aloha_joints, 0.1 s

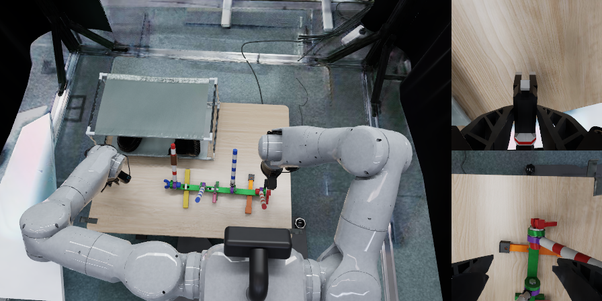R joints 33 -81 -60 -107 -92 -31 -22, 355 -73 181, -1 -1 -100, -100 0 1, 64. L joints 6 -14 31 -86 17 3 -52, 348 515 81, 7 26 -96, -95 31 1, 20. Camera -23 53 1304, 38 2 -92, 5 -100 0
[0.105, -0.241, 0.540, -1.501, 0.297, 0.046, -0.912, 0.25, 0.572, -1.406, -1.050, -1.860, -1.603, -0.548, -0.379, 0.81]

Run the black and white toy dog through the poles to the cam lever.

[0.060, -0.168, 0.549, -1.603, 0.463, -0.114, -0.886, 0.08, 0.627, -1.332, -1.133, -1.864, -1.694, -0.487, -0.450, 0.83]
